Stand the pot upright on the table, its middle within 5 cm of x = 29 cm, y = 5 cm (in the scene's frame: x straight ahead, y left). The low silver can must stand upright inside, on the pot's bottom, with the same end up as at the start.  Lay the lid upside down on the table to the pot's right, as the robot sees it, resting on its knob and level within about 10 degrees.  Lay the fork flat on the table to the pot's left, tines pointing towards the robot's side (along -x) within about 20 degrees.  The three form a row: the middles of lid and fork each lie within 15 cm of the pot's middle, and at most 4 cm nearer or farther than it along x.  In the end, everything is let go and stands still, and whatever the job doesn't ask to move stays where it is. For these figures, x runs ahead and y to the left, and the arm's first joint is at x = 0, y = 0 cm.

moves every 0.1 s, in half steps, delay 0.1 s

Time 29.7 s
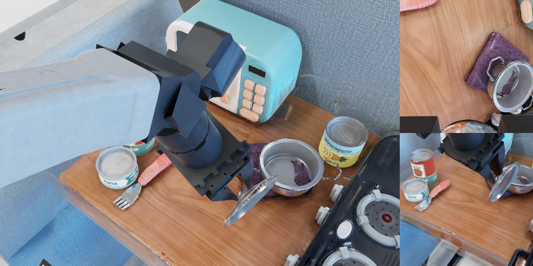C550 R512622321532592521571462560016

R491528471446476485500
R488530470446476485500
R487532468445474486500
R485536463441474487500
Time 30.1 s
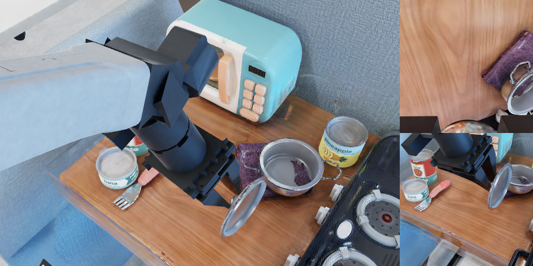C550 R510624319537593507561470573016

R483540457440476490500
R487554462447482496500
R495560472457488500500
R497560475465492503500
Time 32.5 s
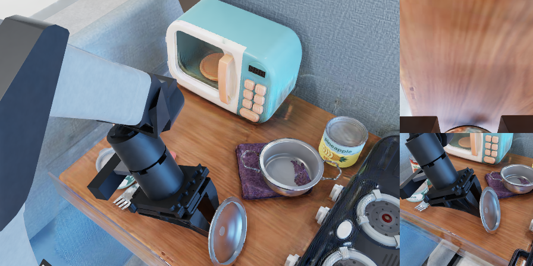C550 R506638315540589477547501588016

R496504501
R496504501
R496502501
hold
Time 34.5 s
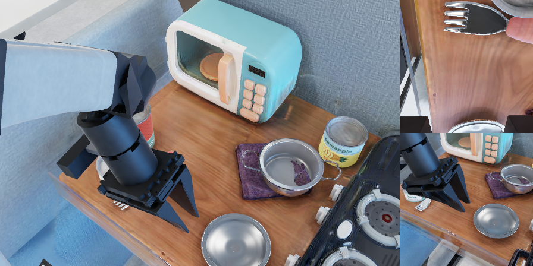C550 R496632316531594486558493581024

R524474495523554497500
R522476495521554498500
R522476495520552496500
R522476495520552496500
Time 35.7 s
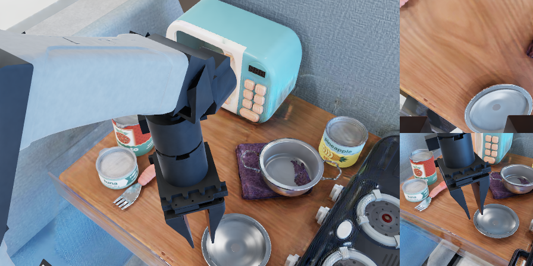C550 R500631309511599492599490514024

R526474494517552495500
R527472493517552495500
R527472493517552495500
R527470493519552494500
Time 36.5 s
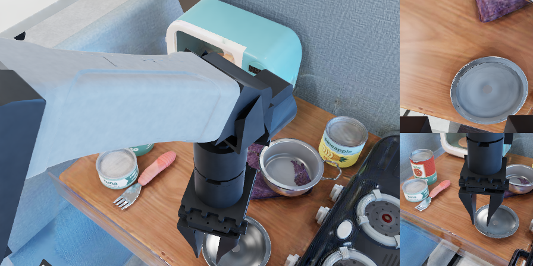C550 R501632304500600501593500464024

R533464491516548491500
R533464491518550491500
R529466497513536488500
R527466502509522485500
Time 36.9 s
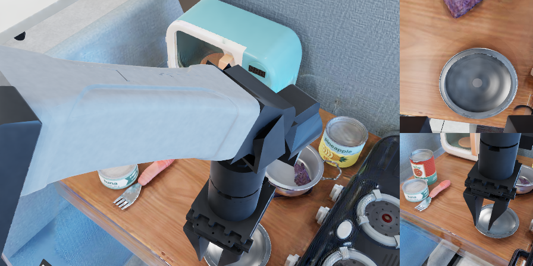C550 R502631302498600506584505446024

R525468503507512484500
R527468502504508483500
R528468500504506483500
R530470499501506482500
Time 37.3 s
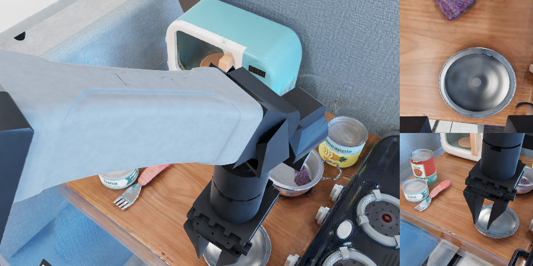C550 R502631303498600508582506443024

R528474500500504485500
R520482496498502490500
R512492493497502493500
R506498493
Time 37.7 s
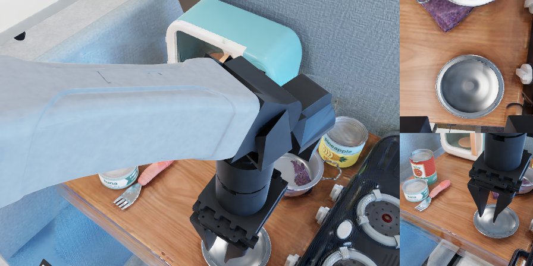C550 R505628304504599510581503442024

R500500496
hold
hold
hold
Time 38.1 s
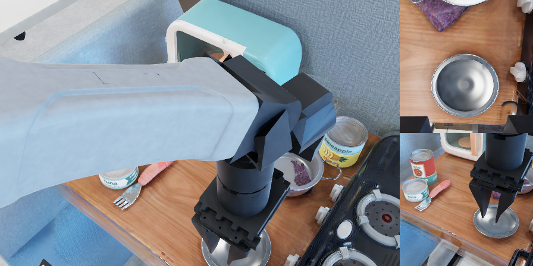C550 R506627303506599509581501441024

hold
R477500518503516503500
R458498534505532502500
R443496545508544503500
R433498548508552503500
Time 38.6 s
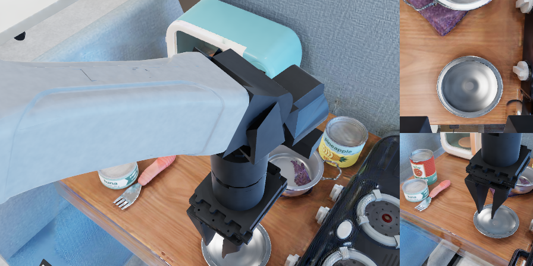C550 R502626307508599511575502433024

R433500547507556506500
R433502547507560506500
R433502547507560506500
R432502545507562506500
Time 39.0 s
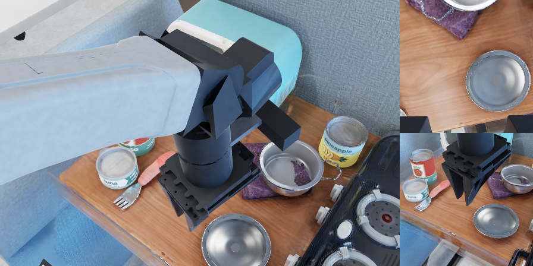C550 R492624316511598514556506417024

R434502544507562506500
R436504545507564506500
R438504544506564504500
R438504544506564504500
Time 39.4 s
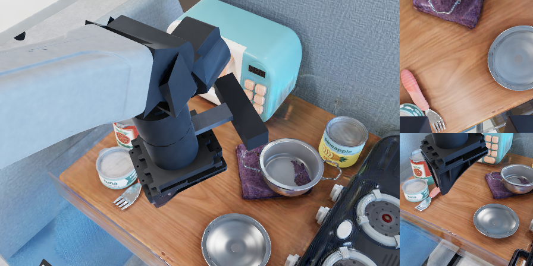C550 R481623325514598516528511405024

R440504544506564504500
R442502543506564504500
R461504526503548503500
R467504524503546503500
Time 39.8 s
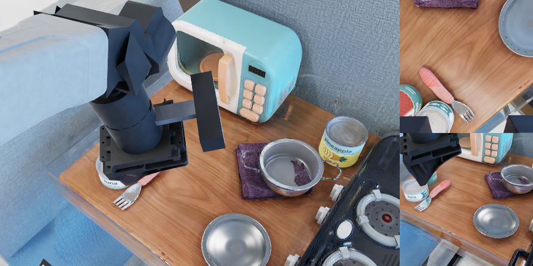C550 R473622332517597516505515401024

R468502523501542504500
R465502525501538504500
R477502518501528502500
R482500520500526500500
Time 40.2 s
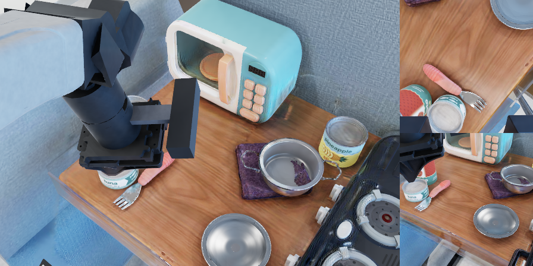C550 R468622335519597516488518402024

R483500517498522501500
R482502520498520501500
R485506517498518501500
R484508515496516501500
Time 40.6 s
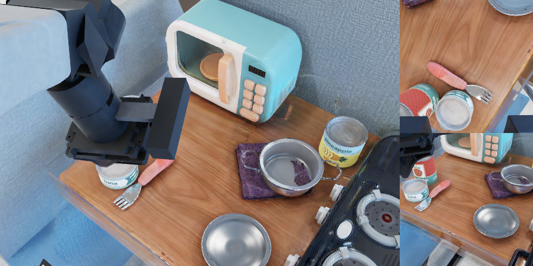C550 R465621338521596516478521405024

R484508513496516501500
R484506515496514501500
R487508512496512501500
R492508507496508501500
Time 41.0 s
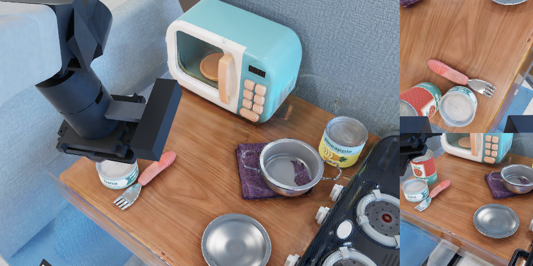C550 R463620340522596516472522406024

R495510504494504502500
R494510502494500500500
R494510502494500500500
R494510502494498500500
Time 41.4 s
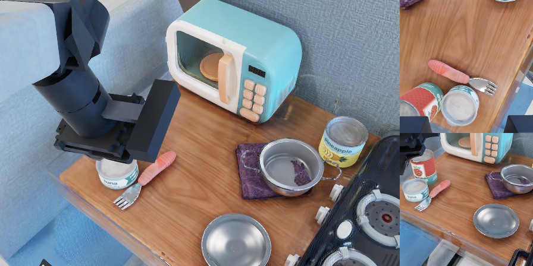C550 R463621340522596515470521407024

R496508501
hold
hold
hold
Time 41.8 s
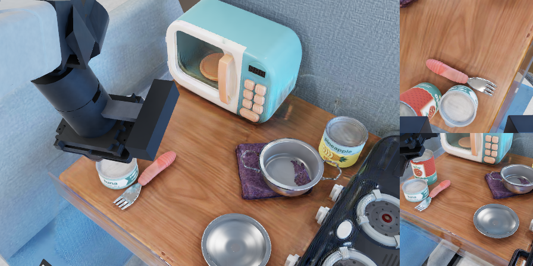C550 R463621340522597513470520407024

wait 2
R502530499490500502505
R503554501482500503505
R503558501479502502500
R503550503484502502500
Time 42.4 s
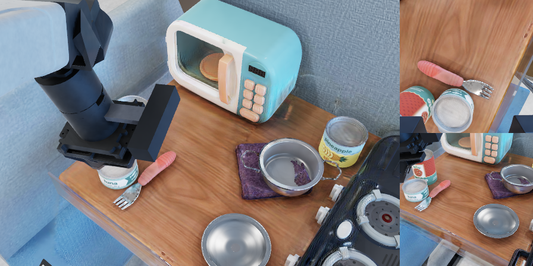C550 R462629339521598503470510405028

R502538506490502502500
R503534507494500500500
R503530507494500502500
R504520505
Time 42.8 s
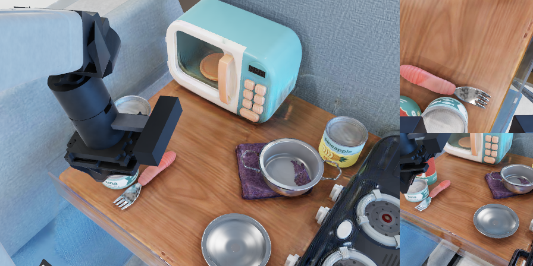C550 R463635339520598497470503405028

R504516505498502501500
R502514506
R502518506498500501500
R503520503
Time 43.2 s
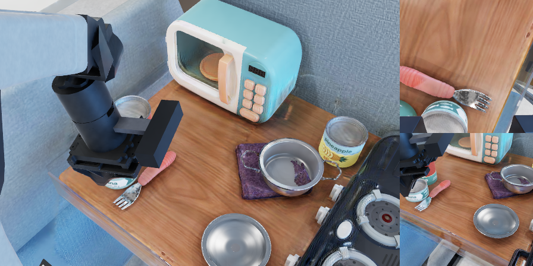C550 R463637340520598495470501405028

R503522501496502501500
R503518501
R503514501
R503512501
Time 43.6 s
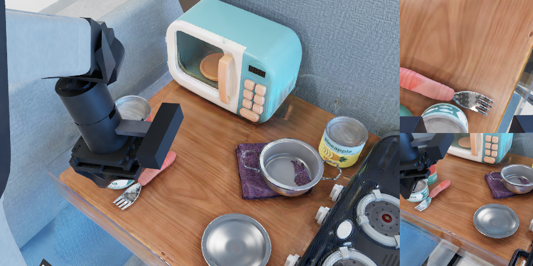C550 R463638340520598493470500405028

R503512501
R503512501
R503512501
R501512497
R501512497
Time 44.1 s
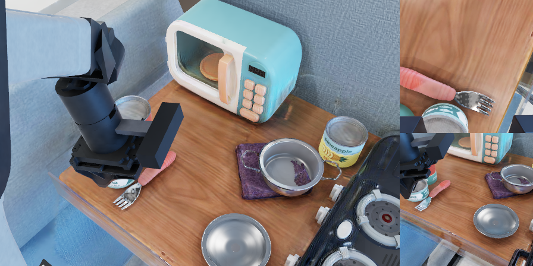C550 R463638340520598494470500405028

R500512496
R498512494
R498510494
R498510494
R500510494
R500510494
R500508494496500501471
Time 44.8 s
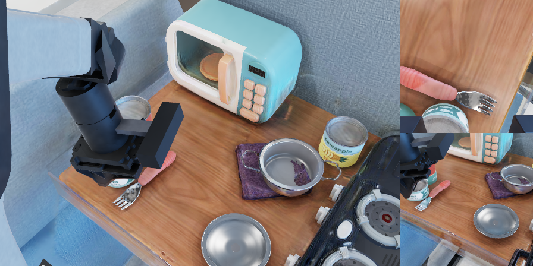C550 R463639341520598494470501405028

R497504493496500501471
R496506484494500500486
R498506484494500500494
R498506484494500502500
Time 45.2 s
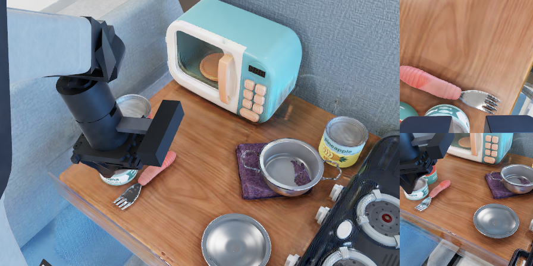C550 R463638342520598496470502405003

R498506486494500502500
R498496484496500501500
R496486484498500501497
R494466485504498500497
R493446483511498500497
R508432477514504498497
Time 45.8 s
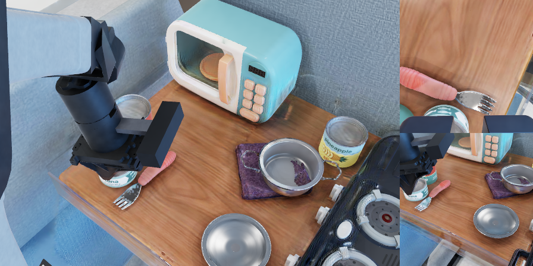C550 R463637339520598493470500405003

R521424472514510498497
R546442469510510498497
R569460472510512498497
R580468474507508497497
